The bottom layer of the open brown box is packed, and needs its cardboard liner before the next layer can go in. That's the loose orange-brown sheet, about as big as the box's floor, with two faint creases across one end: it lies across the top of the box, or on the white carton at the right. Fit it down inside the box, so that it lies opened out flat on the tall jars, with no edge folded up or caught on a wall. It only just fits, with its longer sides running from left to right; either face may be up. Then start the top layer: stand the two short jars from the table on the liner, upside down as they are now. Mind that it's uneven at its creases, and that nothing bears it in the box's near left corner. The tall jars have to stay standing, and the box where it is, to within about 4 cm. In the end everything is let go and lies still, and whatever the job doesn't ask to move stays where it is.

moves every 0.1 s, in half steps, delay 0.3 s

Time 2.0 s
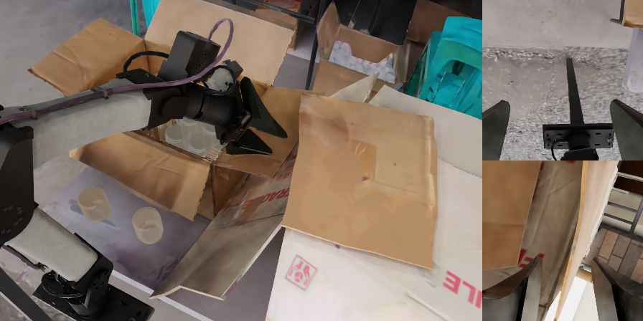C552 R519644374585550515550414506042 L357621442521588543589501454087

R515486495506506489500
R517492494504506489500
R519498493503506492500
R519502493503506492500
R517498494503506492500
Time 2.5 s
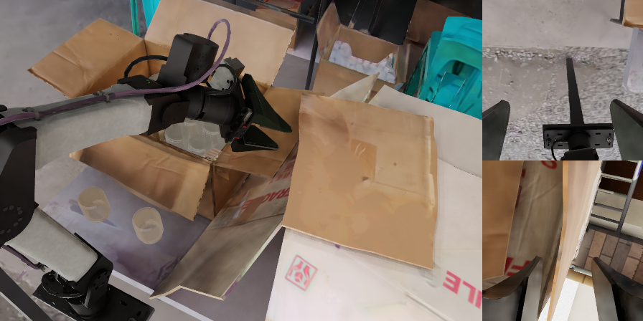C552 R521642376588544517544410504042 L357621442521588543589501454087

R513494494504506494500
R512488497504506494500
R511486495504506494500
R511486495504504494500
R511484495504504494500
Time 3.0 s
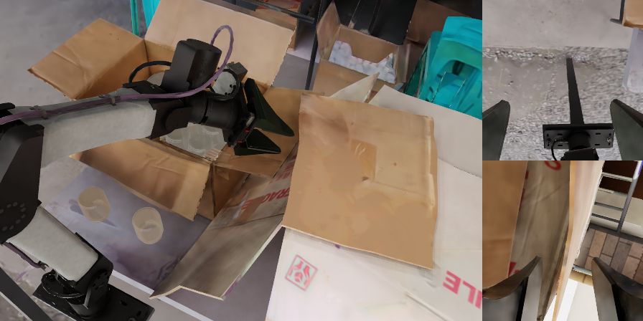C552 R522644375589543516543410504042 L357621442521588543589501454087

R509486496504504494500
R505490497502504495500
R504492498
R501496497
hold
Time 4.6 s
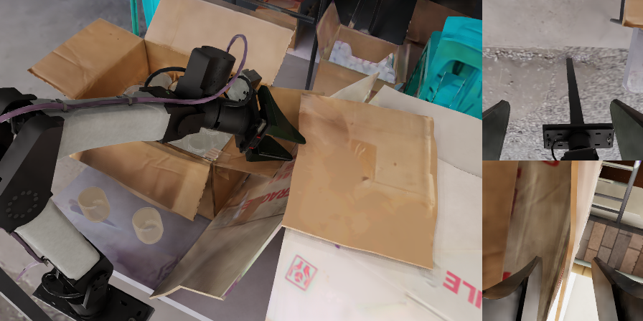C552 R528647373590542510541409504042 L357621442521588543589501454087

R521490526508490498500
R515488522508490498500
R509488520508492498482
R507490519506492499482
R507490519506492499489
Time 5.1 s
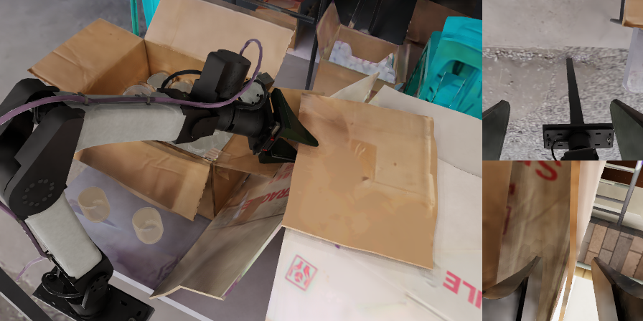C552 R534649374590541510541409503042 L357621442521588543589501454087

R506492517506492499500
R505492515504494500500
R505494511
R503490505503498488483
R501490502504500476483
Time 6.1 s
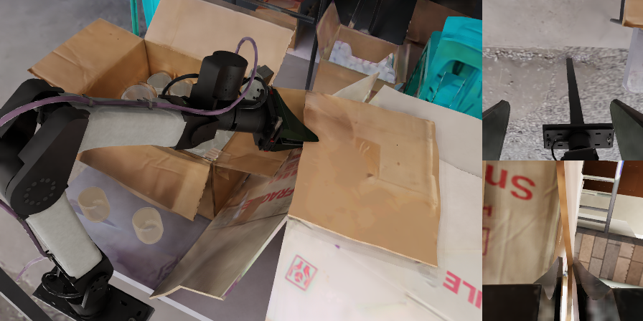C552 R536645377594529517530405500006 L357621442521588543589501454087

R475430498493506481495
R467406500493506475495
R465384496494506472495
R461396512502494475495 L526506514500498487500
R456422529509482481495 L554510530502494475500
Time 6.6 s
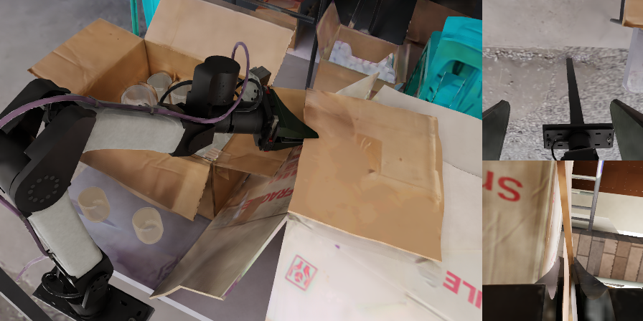C552 R535643378596522517522403503005 L357621442521588543589502454087

R462452531507480488495 L560510534502494471500
R459472544508472494495 L576510539501494464495
R452484553509464496495 L587508543502492457495
R454488548509466496495 L580506538502494462500
R447488551510462498495 L586504537500494458500
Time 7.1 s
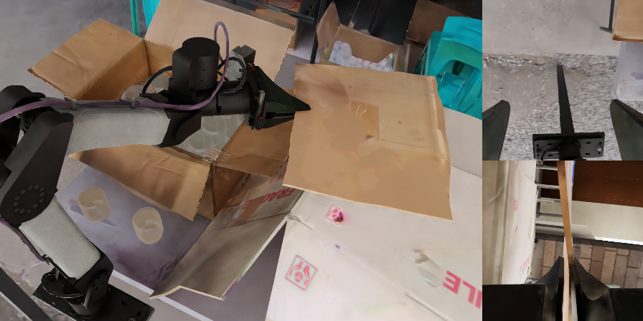C552 R531631383596513523512401505005 L361622445526586544590495456086

R440488557512460497495 L594500540500496453500
R447484547512466497495 L582498532498498459500
R438484551512462497495 L588498532497498455494
R432484554514458496495 L596494530495498452494
R442484541512466497495 L581494522497500460500
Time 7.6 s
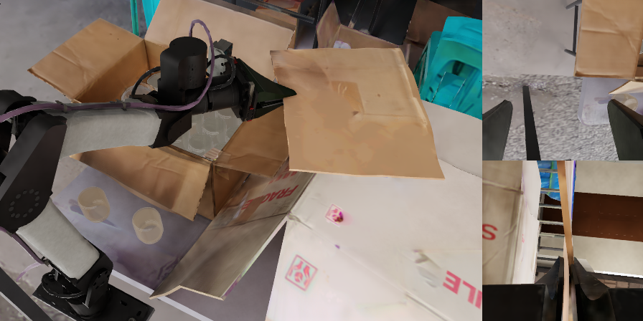C552 R526632392591513541512401505005 L373625450540580545589478460083

R433482545514460496495 L586490519495502456500
R425480548514456498495 L593488520493502452500
R411480555514450498495 L604488515491506447494
R402476559516446497495 L607488512487508444494
R396478556517446499495 L604484504484510443493
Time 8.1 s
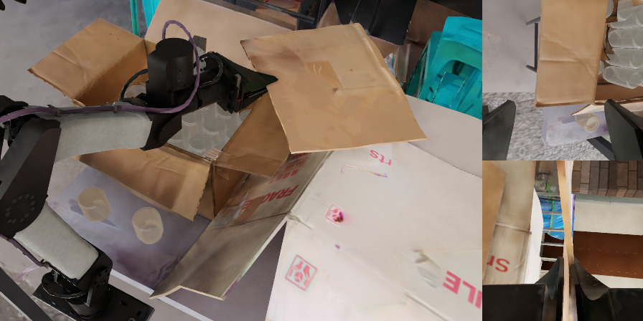C552 R517632402578512561511401504005 L387627455557570543582456464077

R393480550517446499495 L601478499484512443500
R418478532515460499495 L578474497489512457500
R416476528515460499495 L573472490489514457500
R411476526515456499495 L572472484486516456500
R421480520515464499495 L560480483487514464500
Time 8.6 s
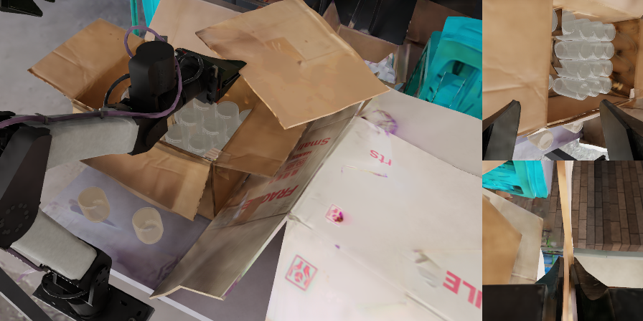C552 R502632413556509582511401504005 L403629455575555536566432468069

R412480519515460499495 L561480476485518463494
R403480519515456499495 L562478471482520462494
R417478512513464500495 L550480474485518467500
R414474510513464500495 L545482470484522470500
R418476503513464500495 L542480467484522470500
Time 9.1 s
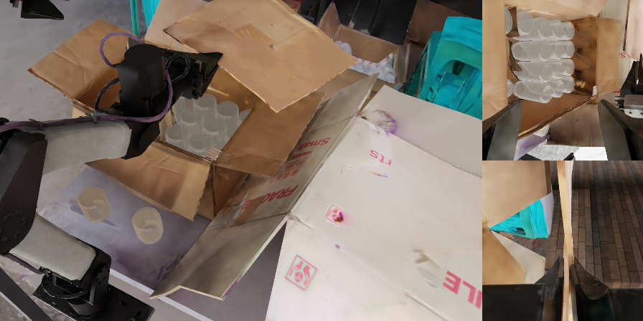C552 R492632418540507592511401503005 L412628453586543528551419471066

R415480502513464499495 L540484463485522472500
R433484498511472499495 L532488469488518479500
R439482498511476499495 L525486473489518481493
R445482495511478499495 L522484476491516482493
R445482495511480499495 L519490475491516485500
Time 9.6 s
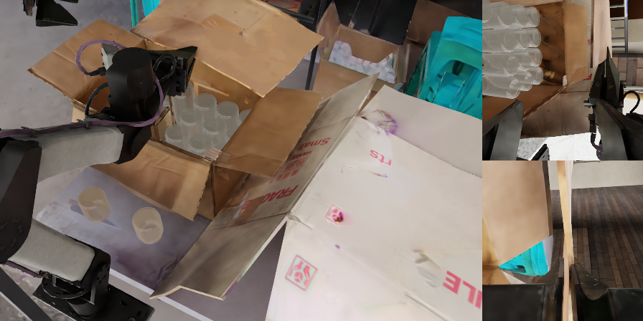C552 R478632422518504598511401502005 L419628448594531515533408478063

R448482493509480500495 L519494475491516486500
R453482493510482502495 L518494476492514488500
R456484492510484502495 L516494477492514488500
R456486492509486500495 L514494478493514490500
R456486490507486501495 L515494480495514489500
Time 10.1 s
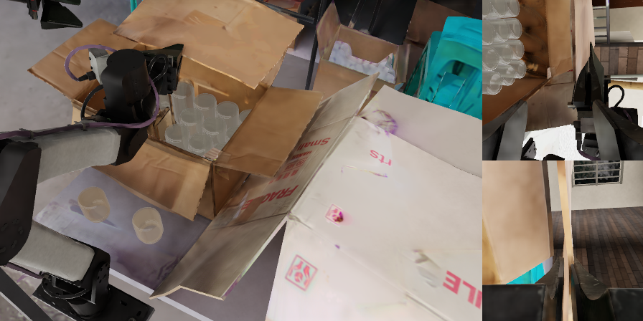C552 R472631423508503600510401502005 L422627445597524508525405482057

R462484489507488501495 L512496483496512491500
R470484488507490501495 L510498484497510493500
R474488488507492501495 L507498488497508495500
R477490489507494501495 L506498490498508496500
R479490488507494501495 L506498490498508496500
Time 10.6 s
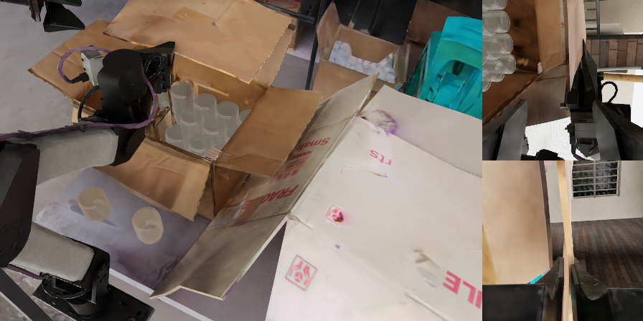C552 R468630424502501600510401501005 L423626443598520504521404484057

R479490488505494502495 L506498490498506496500
R482490491505496502495 L505498491499506498500
R489490494 L504498494
R495498498
hold
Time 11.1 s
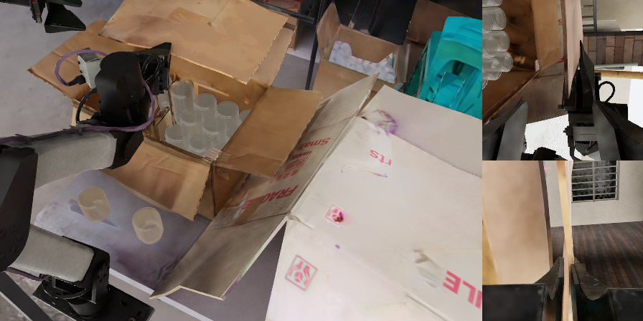C552 R466630423499500600511401500005 L424626442598519502519403484057

hold
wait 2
L521496501500500500494
L540496501497502499494
L556494502497502499490
L562488509500500500493
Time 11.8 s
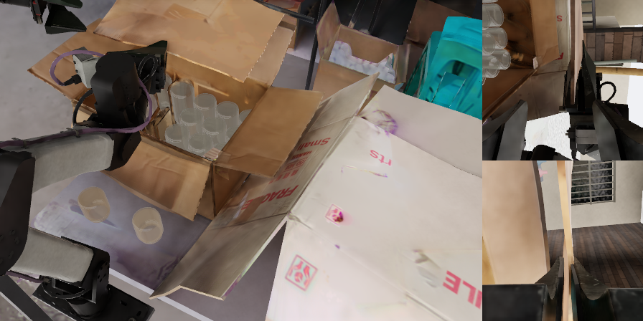C552 R465629422498498600511401499005 L424626441598519500518403484055

L561484513502498499490
L561482518502496499494
L554490517500494500492
L548496517500492500495
L536498516502490499500
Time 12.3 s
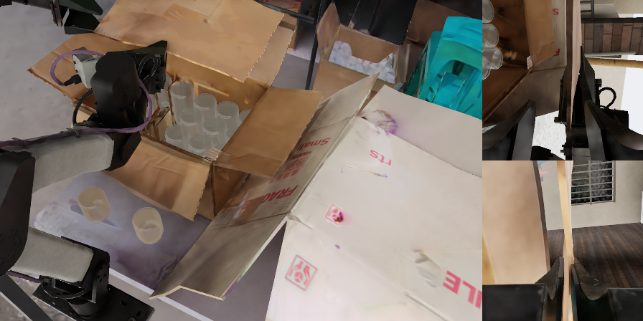C552 R465629422498498600511401499005 L434627439598519493518403486042

L531494519504490498500
L520490519505490497492
L514486520505490497492
L509484518500490487479
L509484518495490476483
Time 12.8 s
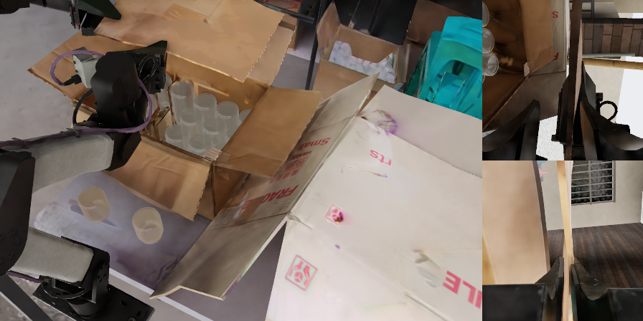C552 R465629422498498600511401499005 L443629439598520492519403488033

L505490515496492478480
L503496512496494486489
R501496502 L502496514499494494500
R501496502 L500498513500494496500
R501496502 L500500513499492498500
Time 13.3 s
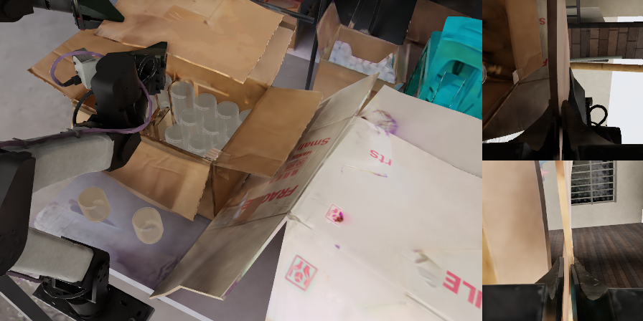C552 R465630422498499600511401499005 L445627439599512493511401490003

L500502513499492498500
L500502513499494498498
L499502512
R501498502500500500540 L500502509
R501498502500500500540 L502502508
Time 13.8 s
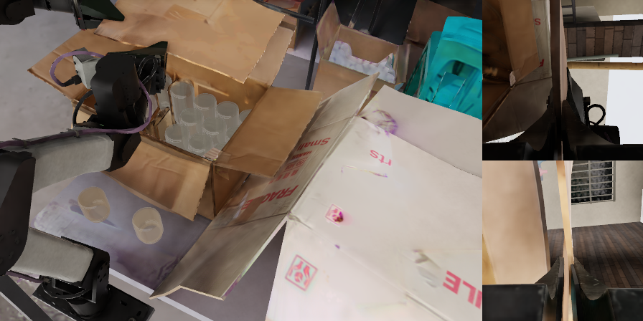C552 R465629422499498600511401498005 L445626439599509493508401490003

R501498502500500500529 L501502506
hold
hold
L498498496
hold
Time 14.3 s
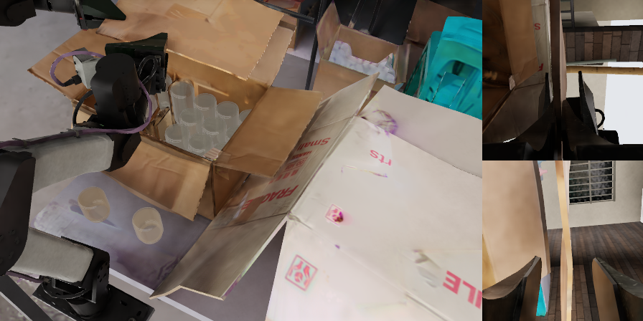C552 R465629422499498600511401498044 L445627441599509495508401491003

R501504479
R501504460
R501508440
R502520428
R504538428488500503500
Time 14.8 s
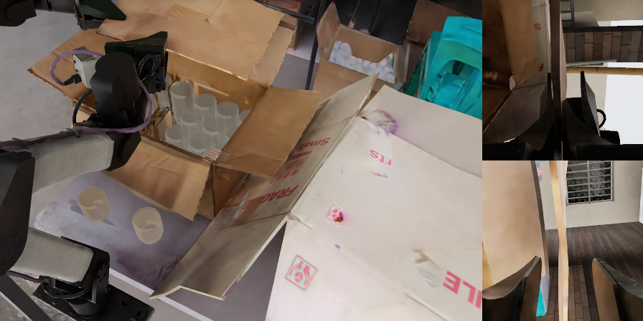C552 R465628422499497600511401497044 L445627441599509495508401491003

R503544432486498504500
R507528455483504521507
R511512477481510535507
R514494491481516549513
R522474490483524554509
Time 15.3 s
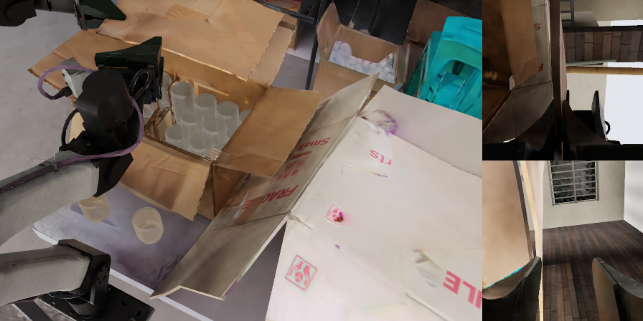C552 R465622410499491600508401491044 L445627441599509495508401491003

R523474483483528557512
R527486478482530559507
R533508485476530562506 L485512492501504502498
R536524492473528561500 L470524483503508501498
R537534498472526562500 L456532477504512498498
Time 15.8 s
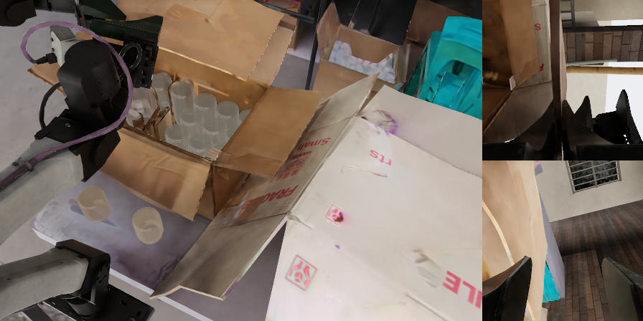C552 R466611408507494600529405493063 L445627441599509495508401491003

R537542504470524563500 L451520470506514495498
R534544502473524564505 L451506466512516492498
R534540497476526562505 L454496462515518489498
R532536494477528559506 L460492461515516491498
R535534490477530559500 L468494464514514491498
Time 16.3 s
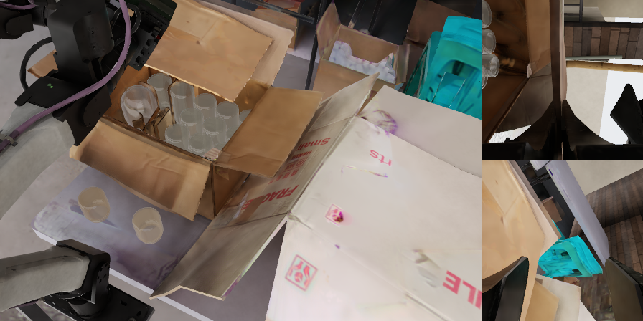C552 R470605409518506598557418495067 L440638439599513492512401494003

R534534488477532559500 L475498465514510493498
R534536484479532559500 L481502469513508494498
R531538481479534559505 L482504471513506494498
R528538480479532554505 L486502476511506495498
R524538480481528544500 L490494478511506495498
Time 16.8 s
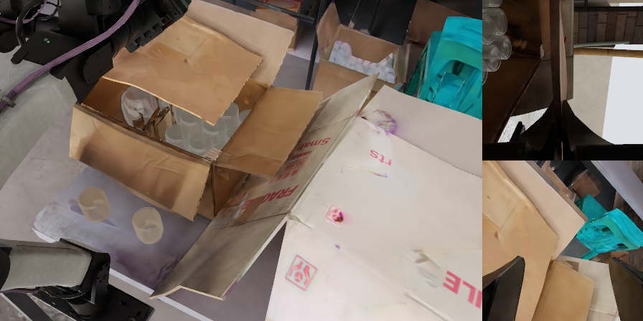C552 R473603411524520595579439493073 L433645434598513487512401491003

R523538478481530544500 L492482484511506495498
R525536477482534546500 L494478487508504494498
R525530477482536551505 L496476486506504495498
R526532475483538552505 L496474486505504496498
R524536471483540552505 L497474488505504496498
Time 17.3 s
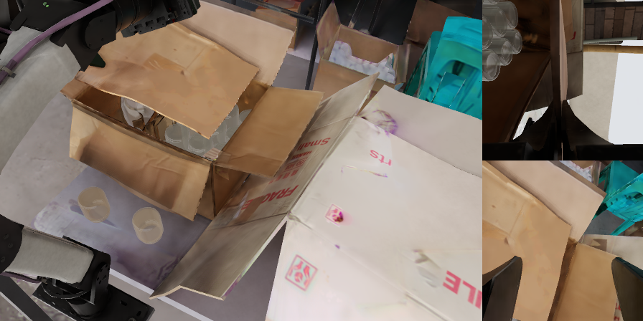C552 R476602411529532590591461485077 L432649432598514487512401488003

R522538467481542553500 L497474488505504496498
R520538466480544551500 L498478490505504496498
R519538465480544551500 L497488493
R515542466481536540500 L498496496
R514544469482526528500
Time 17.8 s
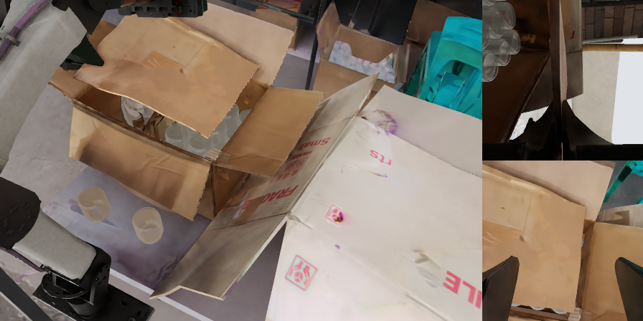C552 R478599410534543584594485469083 L431647431598512486510402486003

R511544473483518517500
R512536479485514511500
R514532482488512508500
R514530482490512507500
R513526485491510504500
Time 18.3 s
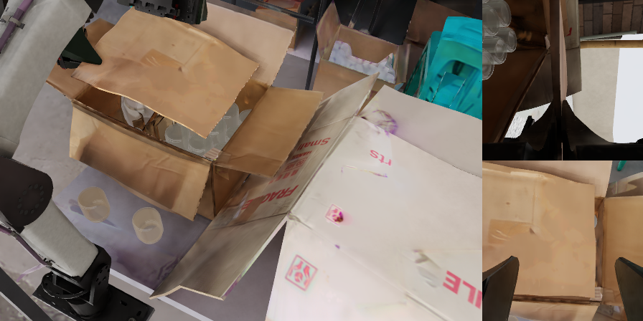C552 R479600408536552578591500458083 L431646430598512485509402485003

R509522491493506503500
R505518496493502503500
R502516499
R500512500
R498504501
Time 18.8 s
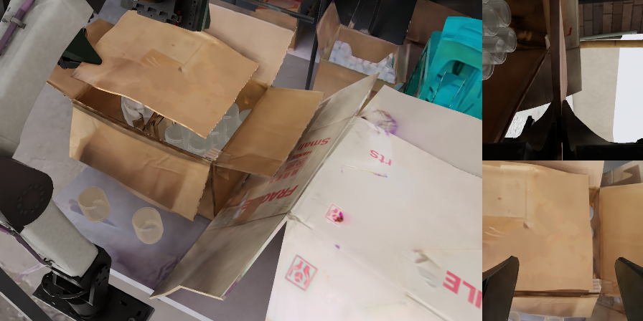C552 R480602406539555574589500454083 L431646430598512485509402485003

hold
hold
hold
R499516503496500502496 L501506502509502500498
R500534504489500505500 L499512503517506499498
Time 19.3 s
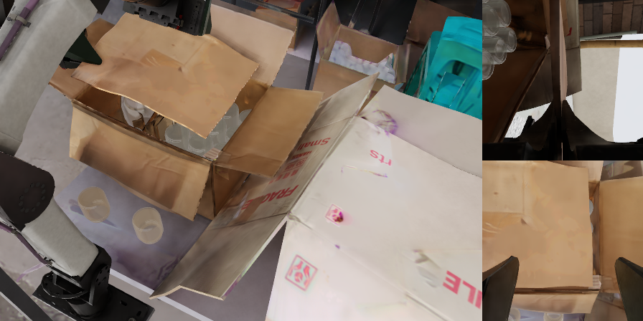C552 R481604406538557573588500453083 L431646430598512485509402485003

R498550505486500507490 L500518504523508498498
R499554507482500509492 L500522504526508499498
R497560508480500509488 L501528506532508503498
R497558508481500511492 L503532505537510507498
R496560506481500511488 L497528488527508510498
R495560504481500511492 L488524470515504508498
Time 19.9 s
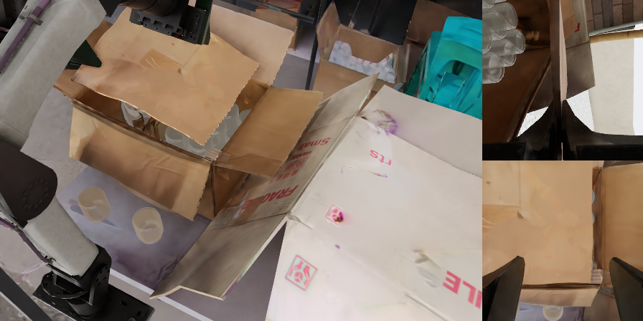C552 R481611406536564568588500453072 L431647430598512483506404472003

R494560505481498511487 L492520468498498519498
R493562503481498511492 L504518471486492526498
R493562503481498511488 L522526485484490532498
R491562504479498512492 L530538493485488534498
R492562506479498512487 L533544495487488533498
